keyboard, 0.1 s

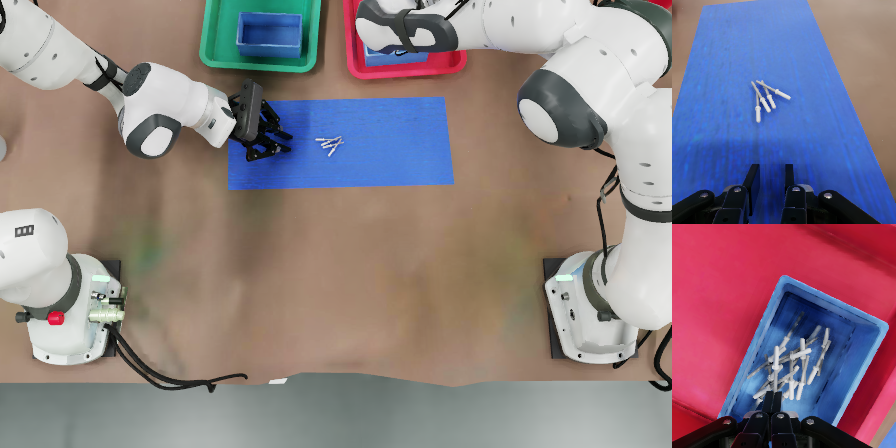R 91 1218 704, 1 100 2, 52 1 -86, 2. L -126 1240 472, 69 72 -7, -11 0 -99, 24. Camera 1257, -1 97 23, 100 1 0

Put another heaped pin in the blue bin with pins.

R> x2
